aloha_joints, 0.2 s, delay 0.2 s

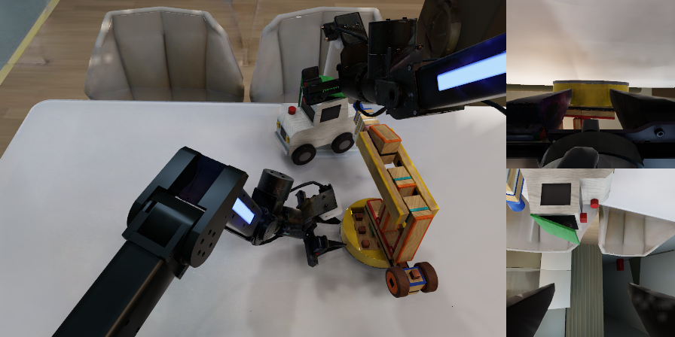R joints 5 114 70 17 -6 -5, 556 -173 285, 84 21 -50, -24 97 0, 79. L joints -38 172 107 24 49 34, 382 -192 20, -6 -90 -43, 100 -6 -2, 52. Camera 5 27 702, 64 -7 -76, -11 -99 0
[-0.667, 3.006, 1.860, 0.415, 0.856, 0.597, 0.61, 0.096, 1.995, 1.219, 0.305, -0.112, -0.089, 0.94]

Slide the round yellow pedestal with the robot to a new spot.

[-0.712, 3.053, 1.984, 0.394, 0.812, 0.554, 0.62, 0.096, 1.995, 1.219, 0.305, -0.112, -0.089, 0.93]
